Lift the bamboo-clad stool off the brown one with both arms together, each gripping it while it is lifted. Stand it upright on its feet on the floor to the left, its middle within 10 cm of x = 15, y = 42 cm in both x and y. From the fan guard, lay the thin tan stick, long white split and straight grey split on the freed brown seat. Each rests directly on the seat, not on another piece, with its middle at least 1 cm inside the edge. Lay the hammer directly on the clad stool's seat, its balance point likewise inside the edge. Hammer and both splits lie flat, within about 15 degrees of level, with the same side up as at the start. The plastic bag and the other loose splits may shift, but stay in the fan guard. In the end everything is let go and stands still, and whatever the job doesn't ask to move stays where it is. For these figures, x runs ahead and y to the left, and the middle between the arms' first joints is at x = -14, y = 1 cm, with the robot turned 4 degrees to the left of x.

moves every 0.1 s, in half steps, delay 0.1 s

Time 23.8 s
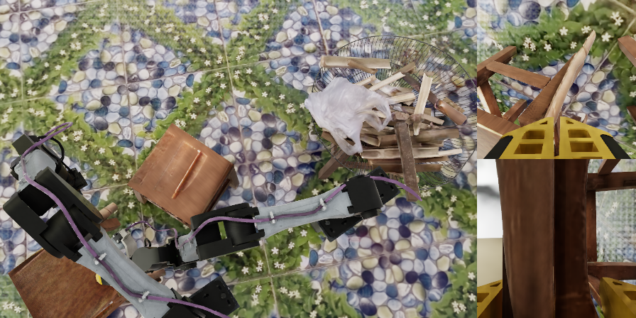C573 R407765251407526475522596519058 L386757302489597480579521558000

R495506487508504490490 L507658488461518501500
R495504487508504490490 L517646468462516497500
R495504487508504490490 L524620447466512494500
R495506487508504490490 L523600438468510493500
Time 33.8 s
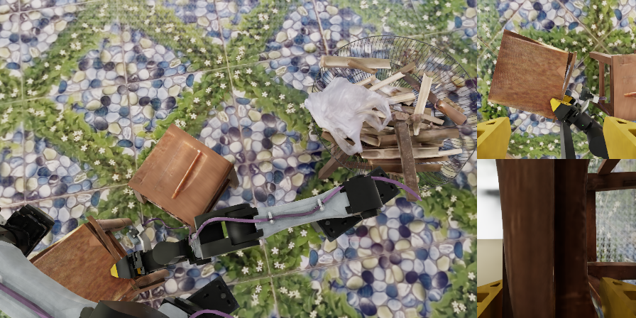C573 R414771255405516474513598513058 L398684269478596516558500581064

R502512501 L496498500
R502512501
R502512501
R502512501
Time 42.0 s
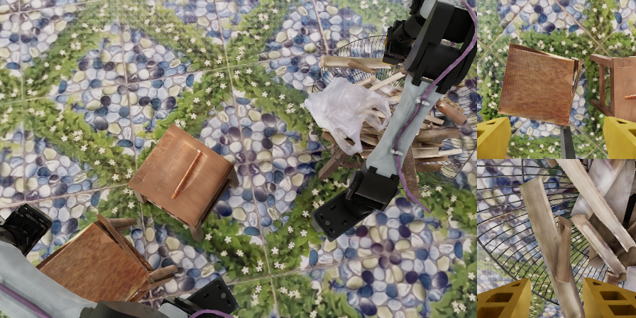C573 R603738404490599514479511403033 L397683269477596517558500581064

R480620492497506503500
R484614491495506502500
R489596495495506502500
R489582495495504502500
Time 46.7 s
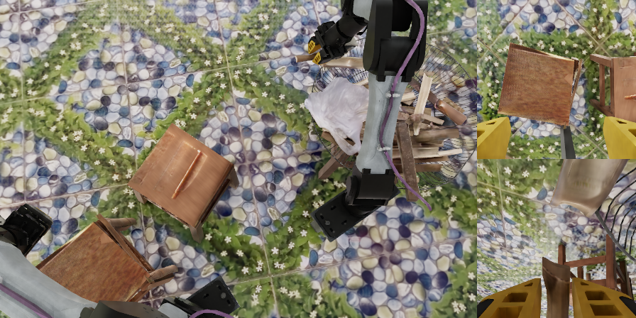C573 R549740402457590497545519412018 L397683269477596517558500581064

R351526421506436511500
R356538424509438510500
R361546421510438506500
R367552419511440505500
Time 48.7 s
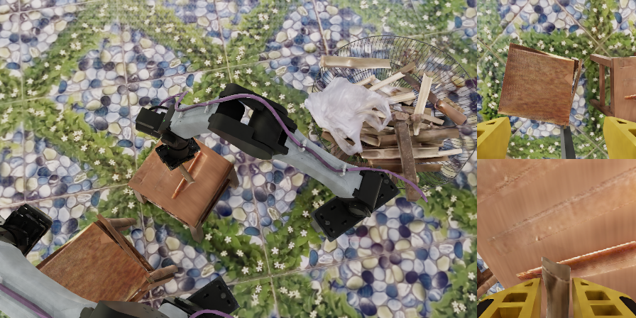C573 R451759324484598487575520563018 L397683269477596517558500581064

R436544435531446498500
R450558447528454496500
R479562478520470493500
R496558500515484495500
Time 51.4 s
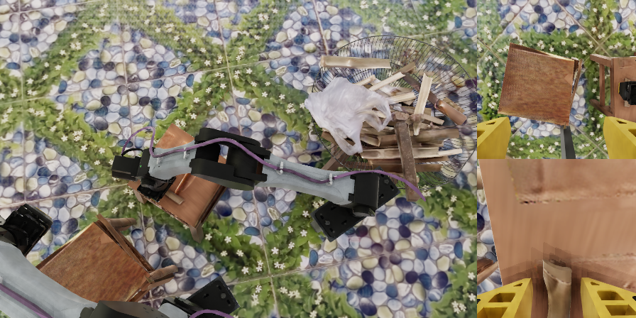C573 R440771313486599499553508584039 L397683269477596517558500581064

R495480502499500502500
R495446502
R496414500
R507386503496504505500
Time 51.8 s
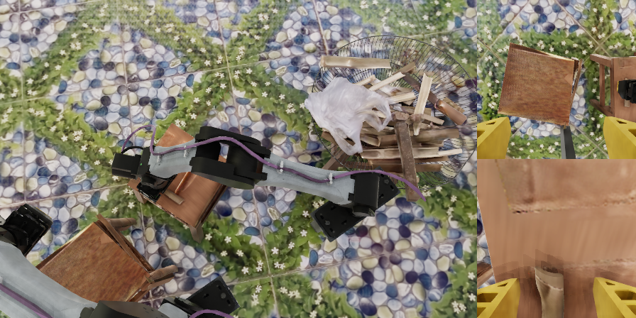C573 R440771315486599501555507583049 L397683269477596517558500581064

R516358504495510507500
R532358537493526512500
R542374567492542518500
R566412592492556520495
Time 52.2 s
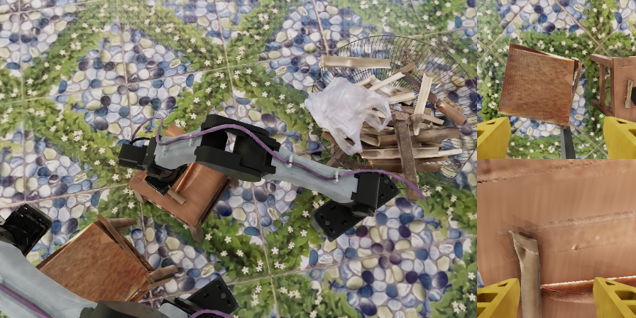C573 R450763320492600501561504579049 L397683269477596517558500581064

R574444599493562521495
R571452601494564526494
R559444598499562530500
R546418603503560536500
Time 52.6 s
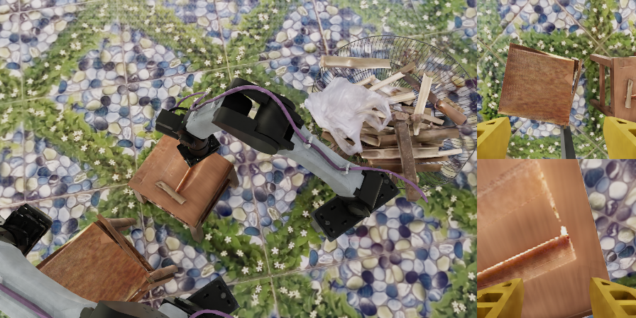C573 R476764340496600501587503550042 L397683269477596517558500581064

R538400608506558537500
R535380610510554539500
R538372608511552537500
R545364601512548535500
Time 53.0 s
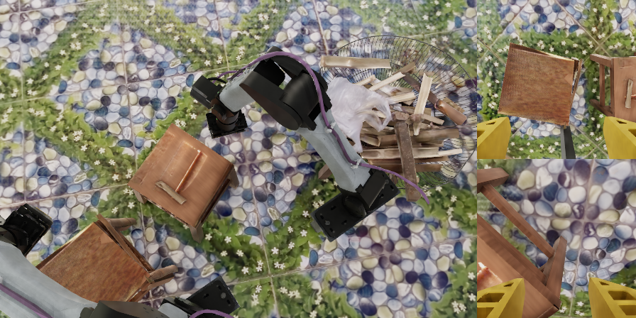C573 R492756358490599507598508519042 L397683269477596517558500581064

R551362597513546531500
R558362591514544529500
R564364587515542528500
R578374579516540524500
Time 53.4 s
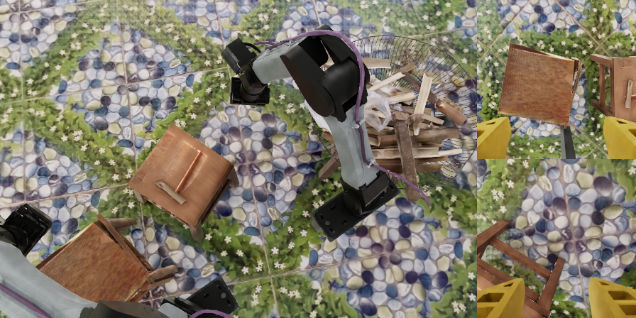C573 R507742376485597519598517492042 L397683269477596517558500581064

R590384570516540519500
R605406560515540515500
R614424555517540511500
R623448548516538509500
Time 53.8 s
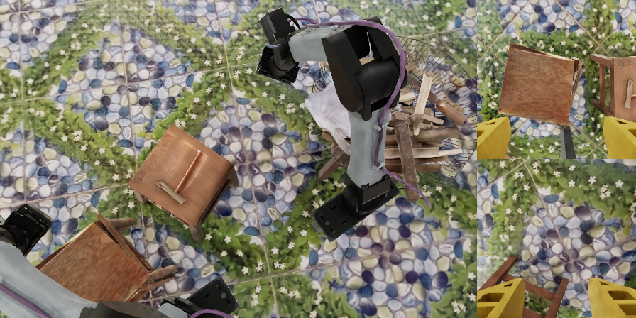C573 R524734387487595527594521472042 L397683269477596517558500581064

R626460545519536506500
R626468545520534504500
R625470549523532503500
R626472545519530501500
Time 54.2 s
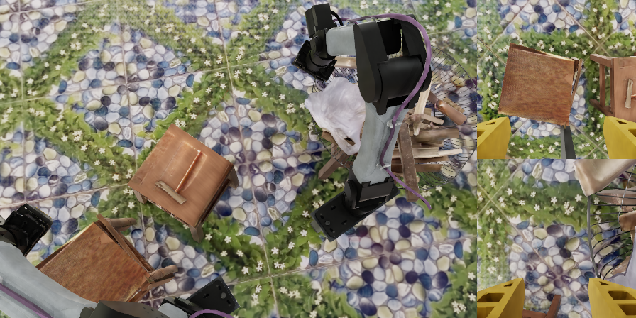C573 R551736391497596529584519449042 L397683269477596517558500581064

R629478538513530499500
R633482524503528497500
R634480521495528496500
R636468521490528498500
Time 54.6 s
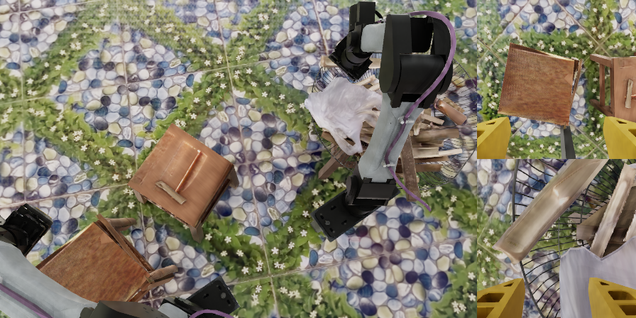C573 R576738394506595529570517431042 L397683269477596517558500581064

R639462514484530498500
R633474503478528500500
R624488488471528503500
R584514485474518505500
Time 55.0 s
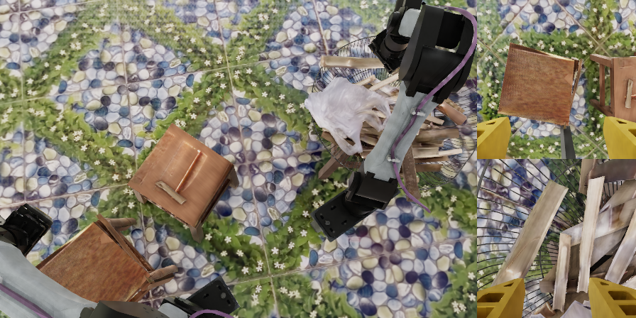C573 R607737398515597519551508414042 L397683269477596517558500581064

R549530486478510506500
R506516490487500505500
R486494503493494506500
R479470513503492503500
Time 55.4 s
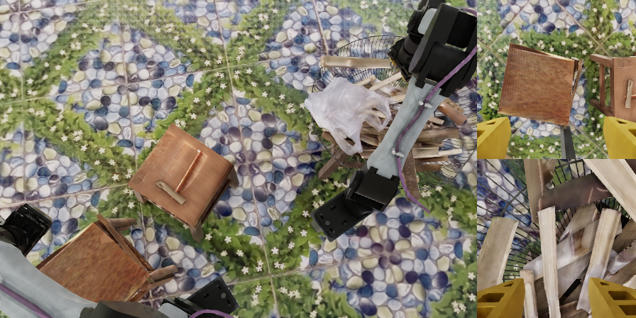C573 R616745394515599507544499410042 L397683269477596517558500581064

R483462521506492502500
R481464520506492502500
R481464520506492502500
R483464521506494502500
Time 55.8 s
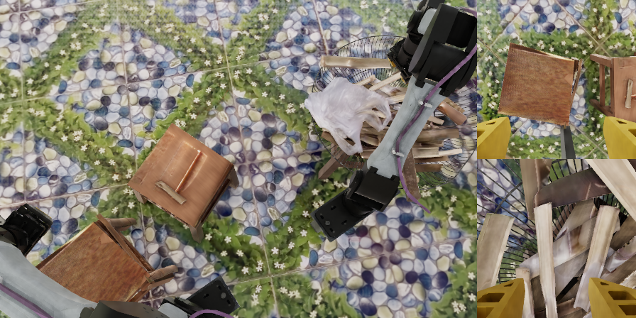C573 R616745393515599505545498411042 L397683269477596517558500581064

R485468520508494501500
R489470517508496501500
R495474513508498501500
R497480507506500502500
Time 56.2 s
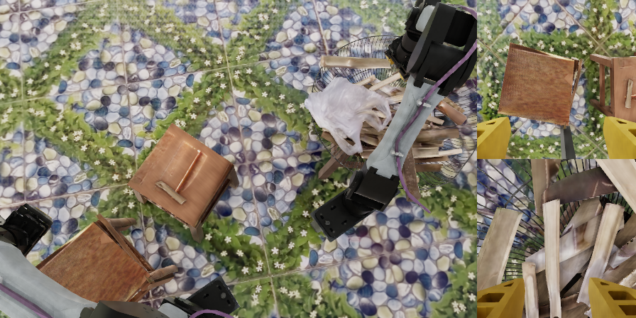C573 R614742395515599507547499412042 L397683269477596516558500581064

R497492503
R496502498
R497506497
R499504497
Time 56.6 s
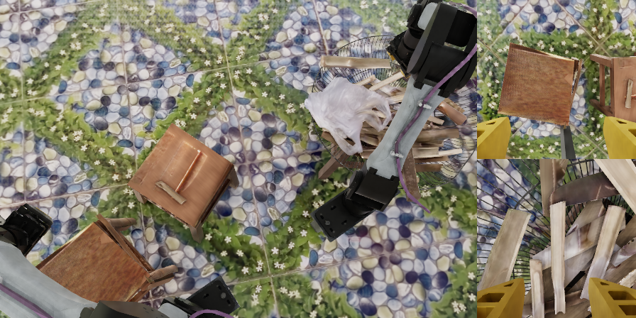C573 R614741396514599509547501412042 L397683269477596517558500581064

R501504498
R501504498
R501504498
R501504498
R501504498
R501504498
R501504498
R513532499503500499500
R526562500
R527588502505500498500
R529614499
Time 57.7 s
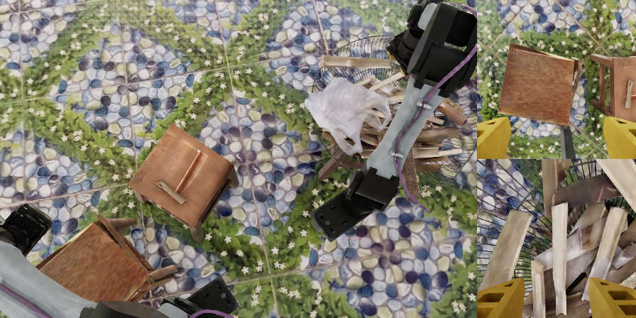C573 R615743397514598510547502412042 L397683269477596516558500581064

R523616497
R517606501
R517586507
R517570511503498499500
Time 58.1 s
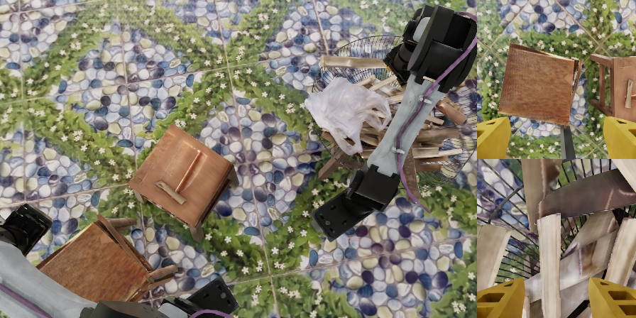C573 R617756395514599508547501412042 L397683269477596516558500581064

R514554514
R507546514501500498500
R505538509
R505534504
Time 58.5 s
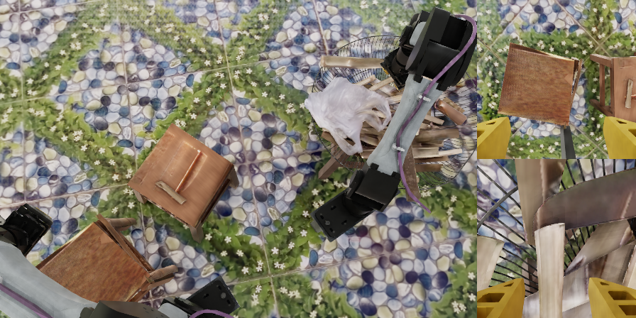C573 R618762397514599508547501412042 L397683269477596516558500581064

R502530501
R500528500
R500530500
R503530499
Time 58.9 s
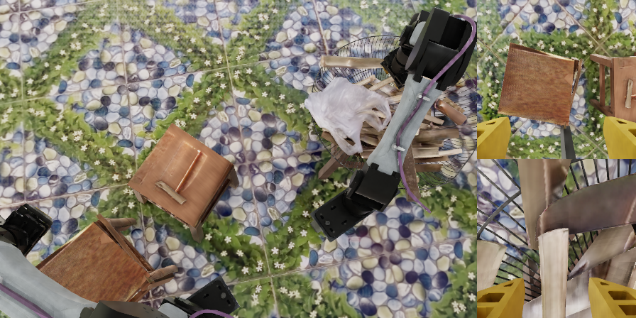C573 R618762397514599508547501412042 L397683269477596516558500581064

R501526498
R502514501
R502504505
R502504501
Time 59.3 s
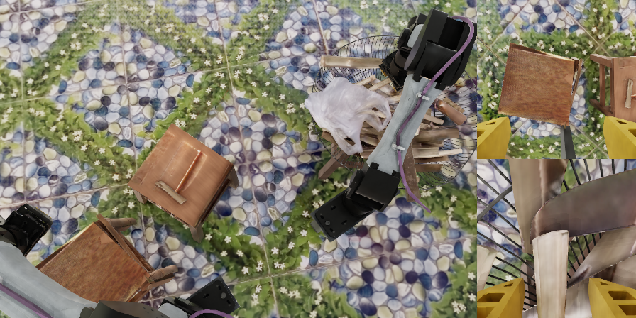C573 R618765397514599508547500412042 L397683269477596516558500581064

hold
hold
R498502495
R498502495
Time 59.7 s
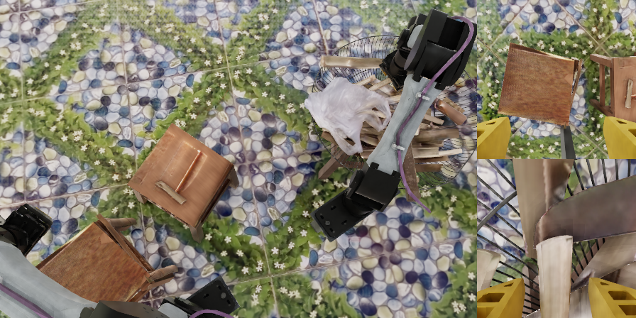C573 R618765397514599509547501412042 L397683269477596516558500581064

R498502495
R498502495
R500502496
hold
R499500497500500500495
R498500499500500500495
R499500497500500500492
R501500498500500500492
R501500498500500500492
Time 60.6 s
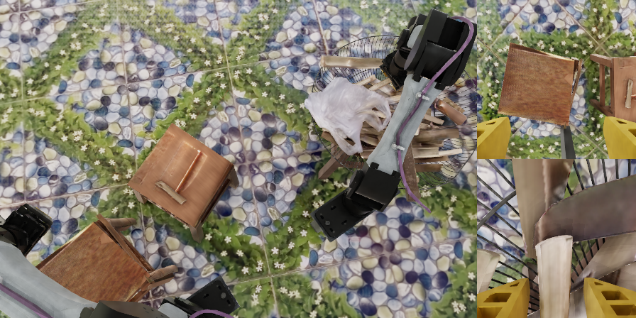C573 R618766397514599509547501412033 L397683269477596516558500581064

R499500497499500502492
R499500497499500502492
R499500497500500500492
R500500500500500500492
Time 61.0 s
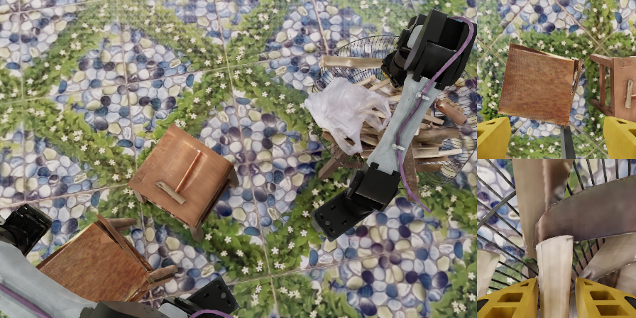C573 R618766397514599509547501412021 L397683269477596516558500581064

R498500499500500500492
R499500497500500500495
R499500497500500500495
R501476503502500501506
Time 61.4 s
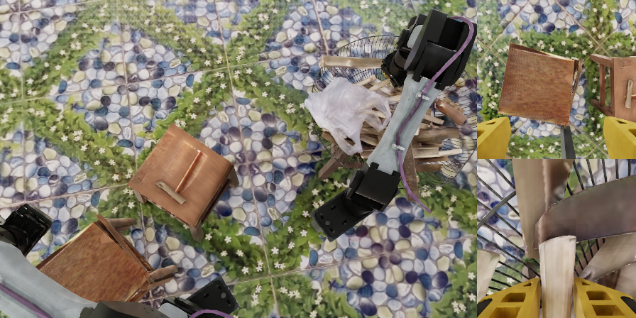C573 R618766397514599509547501412019 L397683269477596516558500581064

R504452506503500499500
R516428513505500498500
R527402520507500494500
R551378534512500486500
R573360547519500475500
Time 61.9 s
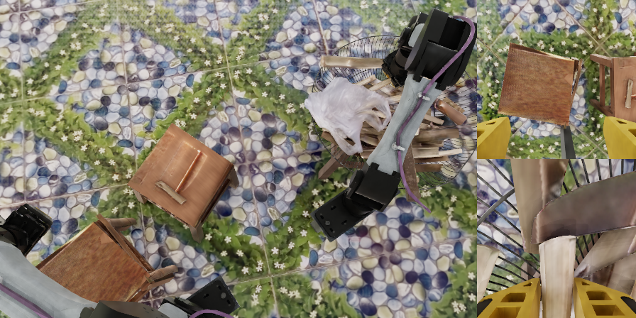C573 R618763397514599508547501412019 L397683269477596516558500581064

R555354551521500481500
R530352547520498489500
R477360551521492511500
R437368558524486531500
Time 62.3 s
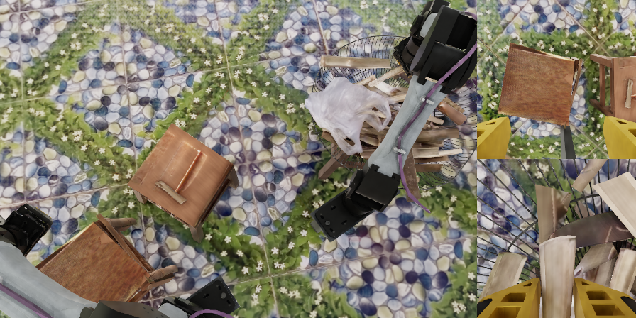C573 R623750401518597514547504412019 L397683269477596516558500581064

R396382563526480547500
R366392564527474556500
R336404556523466555500
R322408550522462552500
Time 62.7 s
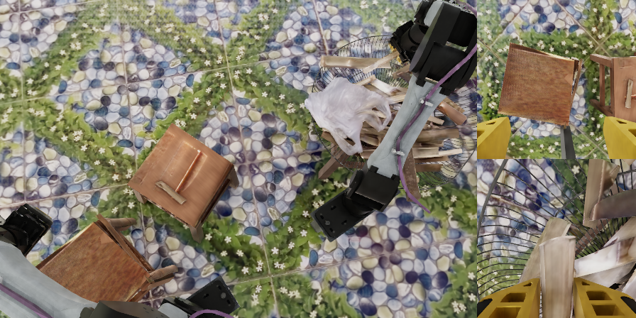C573 R610741407496597522551521417019 L397683269477596516558500581064

R318414538518456540500
R317418524518450531500
R320432502512444518500
R325446484508440508500
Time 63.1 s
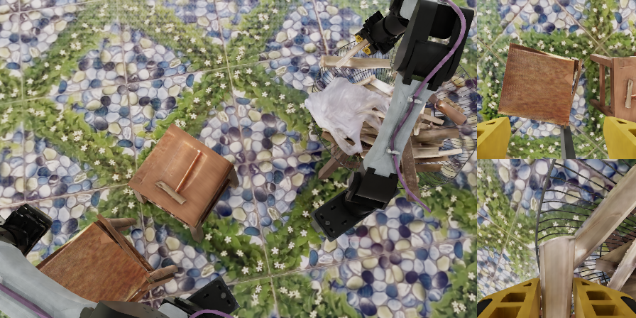C573 R583737411473594522563535430019 L397683269477596516558500581064

R334458473505438498500
R344466468506436490500
R359470464507436483500
R373472461507438477500
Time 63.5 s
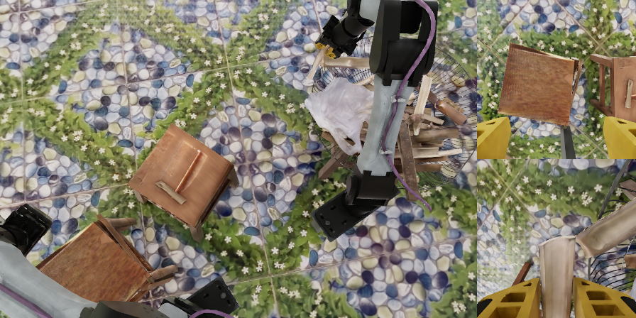C573 R556738406467594511582534454019 L397683269477596516558500581064

R389476459508440471500
R399478456509442467500
R407484453511444463500
R412488451512444461500
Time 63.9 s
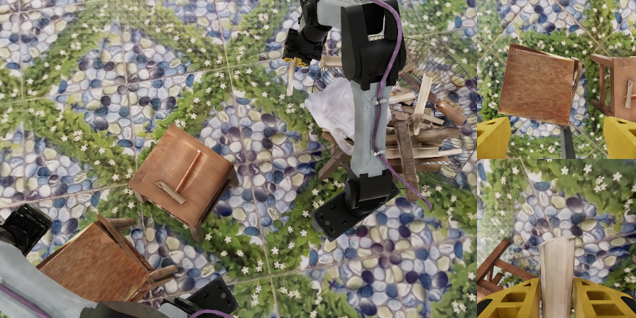C573 R534741398476597502596524483019 L397683269477596516558500581064

R417492449512444461500
R422496448513444462500
R425504441513444462500
R427514435512444460500
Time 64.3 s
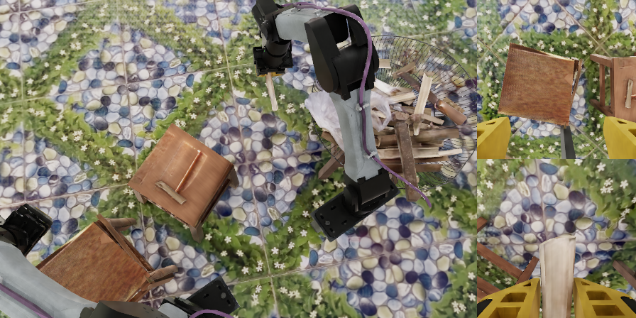C573 R517742389491600502599508514019 L397683269477596516558500581064

R421524429513444462500
R416534425513444464500
R410540420513444469500
R401538420514446476500
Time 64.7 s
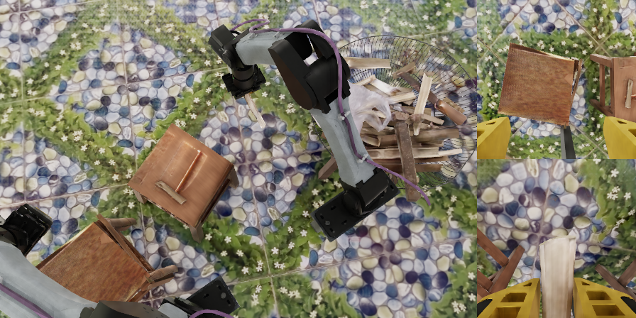C573 R501747375505600506589492544019 L397683269477596516558500581064

R387528428515452491500
R375520436514456502500
R365516440512464513500
R360520440509468521500
